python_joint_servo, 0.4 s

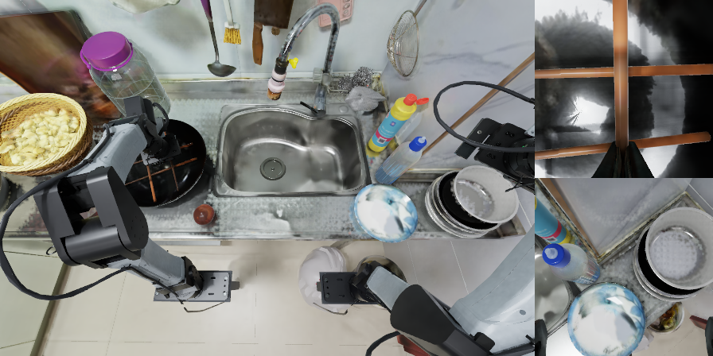R joints -37 73 100 -83 0 0, 217 -394 334, 45 -33 -83, -60 -80 0, 98. L joints 15 101 71 -42 -2 -6, 373 338 80, 29 12 -95, 37 -93 0, 6. Camera 4 8 709, 42 2 -91, 1 -100 -2
right.servo_j([-0.653, 1.279, 1.750, -1.446, -0.004, -0.002])
right.gripper.move(0.098)
left.servo_j([0.261, 1.754, 1.247, -0.740, -0.038, -0.108])
left.gripper.move(0.006)

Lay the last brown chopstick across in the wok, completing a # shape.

left.servo_j([0.295, 1.769, 1.197, -0.671, -0.028, -0.086])
left.gripper.move(0.000)
